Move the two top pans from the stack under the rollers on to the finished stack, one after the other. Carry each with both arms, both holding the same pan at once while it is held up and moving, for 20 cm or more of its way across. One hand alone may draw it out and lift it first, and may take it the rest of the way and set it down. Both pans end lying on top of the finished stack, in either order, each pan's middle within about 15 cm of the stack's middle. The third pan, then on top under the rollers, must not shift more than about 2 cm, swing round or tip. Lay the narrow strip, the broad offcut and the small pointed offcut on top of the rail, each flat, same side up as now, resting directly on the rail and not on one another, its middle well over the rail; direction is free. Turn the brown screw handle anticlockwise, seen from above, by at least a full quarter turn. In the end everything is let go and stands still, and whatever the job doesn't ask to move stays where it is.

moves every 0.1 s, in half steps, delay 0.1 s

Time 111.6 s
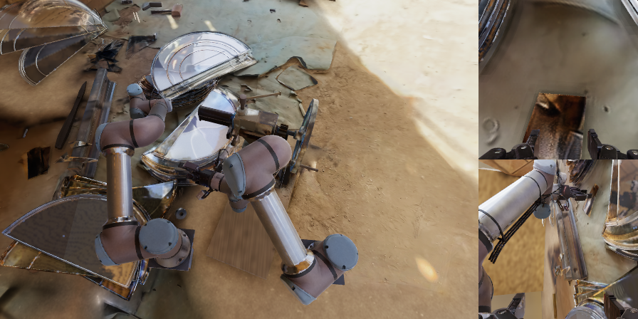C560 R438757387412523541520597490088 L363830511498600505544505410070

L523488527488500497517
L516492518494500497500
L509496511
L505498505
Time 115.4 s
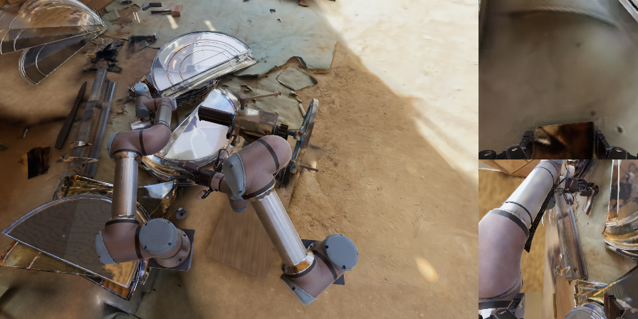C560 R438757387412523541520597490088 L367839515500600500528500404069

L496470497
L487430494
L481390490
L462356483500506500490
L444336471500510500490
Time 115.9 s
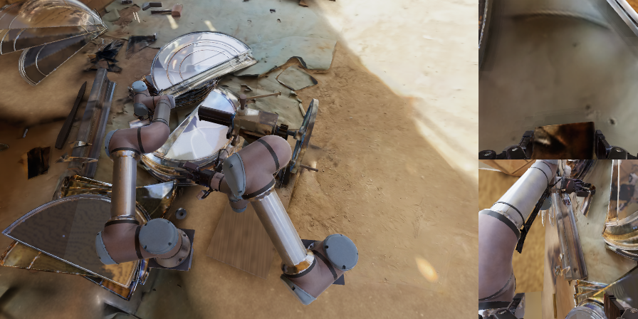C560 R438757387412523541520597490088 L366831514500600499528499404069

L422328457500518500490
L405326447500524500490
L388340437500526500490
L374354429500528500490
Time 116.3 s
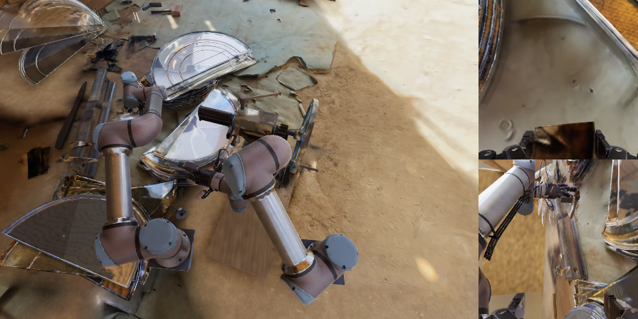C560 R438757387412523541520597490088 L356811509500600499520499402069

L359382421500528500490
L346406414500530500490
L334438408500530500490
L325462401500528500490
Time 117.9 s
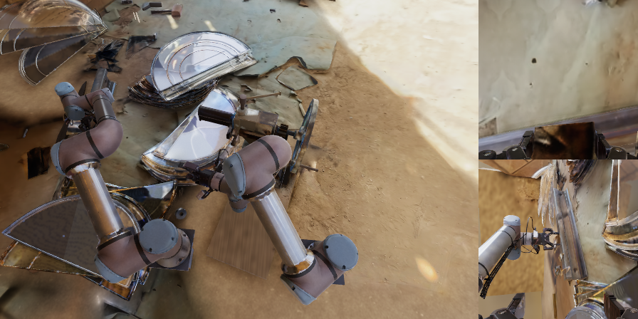C560 R438757387412523541520597490088 L295804475500600499486499401069

L498520500
L498512500
L500506500
hold
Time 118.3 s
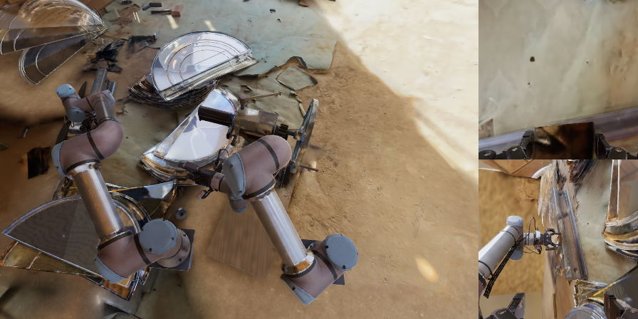C560 R438757387412523541520597490088 L295806475500600499485499401069

hold
hold
hold
L500500500500500500516
L500498500500500500516
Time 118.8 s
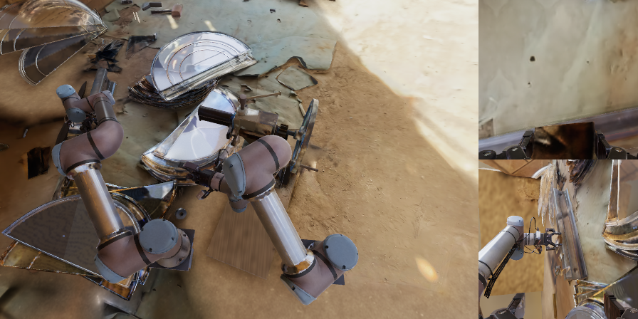C560 R438757387412523541520597490088 L295806475500600500485500401069

L500498500500500500516
L500498500500500500516
L500490500500500500515
L500480500
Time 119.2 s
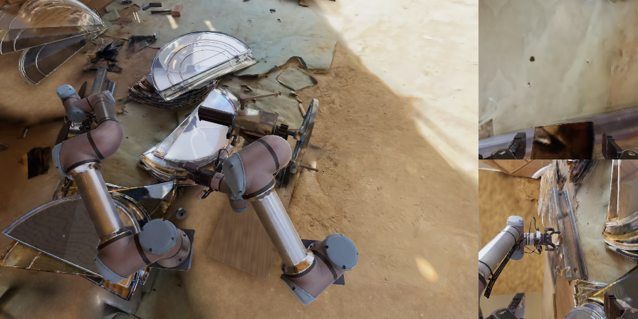C560 R438757387412523541520597490088 L295806475500600500485500401085

L500452500
L502424500
L513398494
L527380489
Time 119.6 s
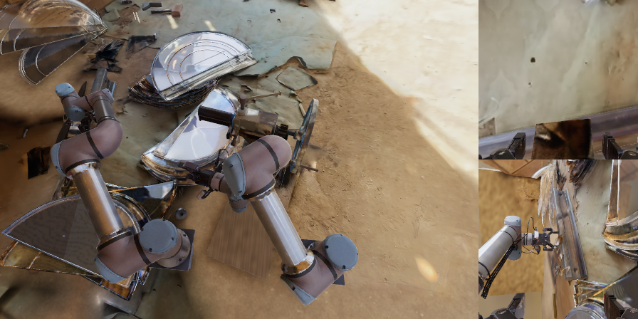C560 R438757387412523541520597490088 L295801475500600499485499401085

L546374478
L561374472
L563388470
L559400473
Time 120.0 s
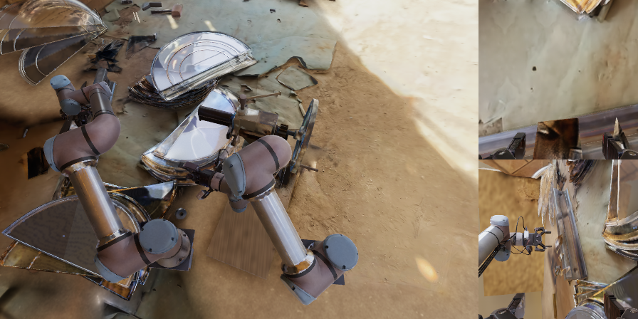C560 R438757387412523541520597490088 L301786472500600499485499401085

L548422478
L536442483
L525462491
L515476494
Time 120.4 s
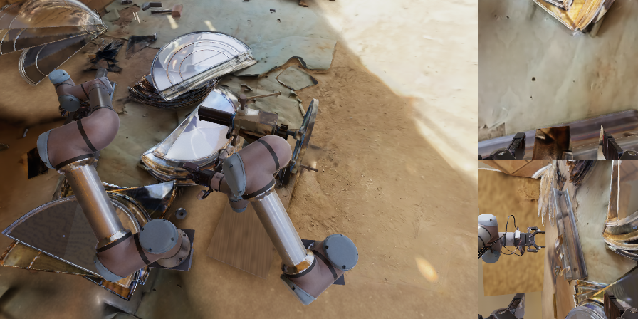C560 R438757387412523541520597490088 L306778469500600499485499401085

L508484499
L504490501
L502492502
L500494502
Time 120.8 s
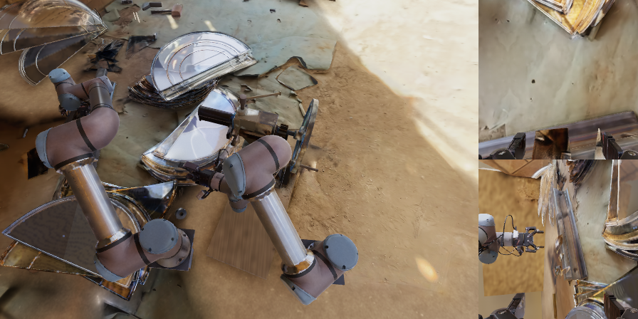C560 R438757387412523541520597490088 L307776469500600499485499401085

L500496502
hold
hold
hold
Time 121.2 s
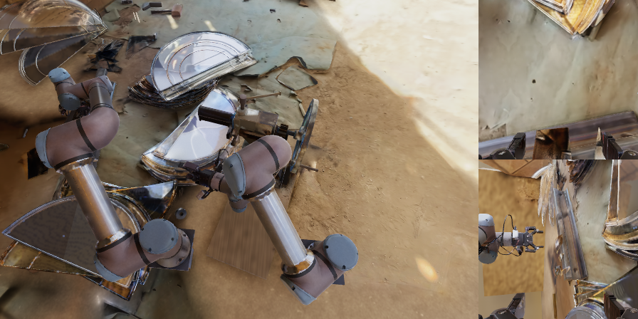C560 R438757387412523541520597490088 L307776469500600500485499401085

hold
hold
hold
hold
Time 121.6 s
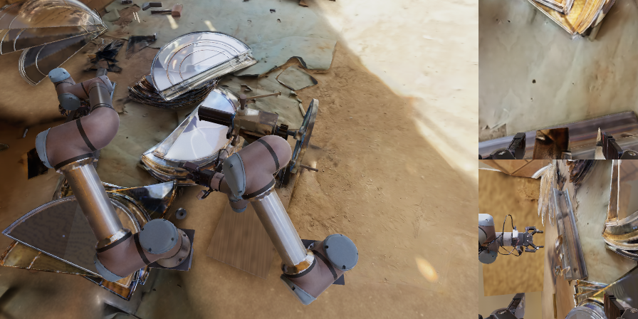C560 R438757387412523541520597490088 L307776469500600500485500401085

hold
hold
hold
hold
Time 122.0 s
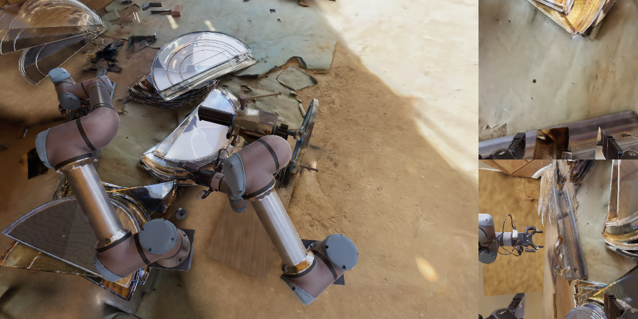C560 R438757387412523541520597490088 L307776469500600500485500401085

hold
hold
hold
hold
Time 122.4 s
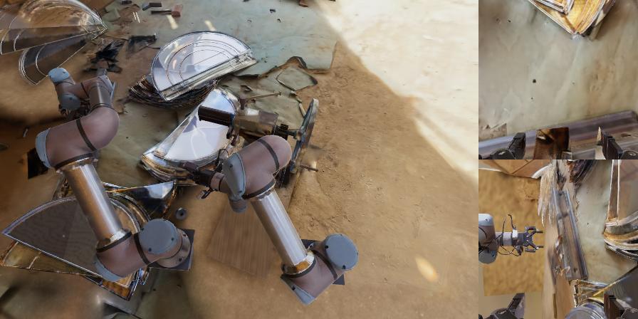C560 R438757387412523541520597490088 L307776469500600500485500401085

done
